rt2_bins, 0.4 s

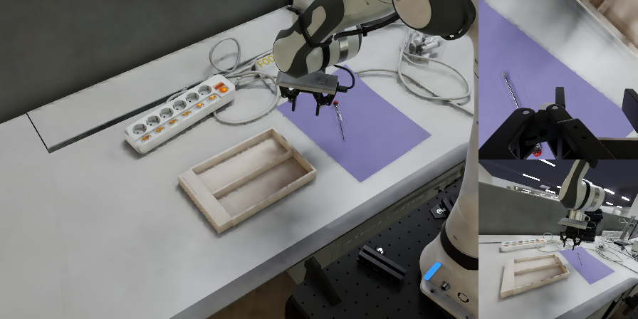R 509 -12 107, -1 -2 -100, 76 65 -2, 56. Camera -228 680 1115, 53 -35 -77, -56 -83 0

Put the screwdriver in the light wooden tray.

0 134 94 124 128 129 159 94
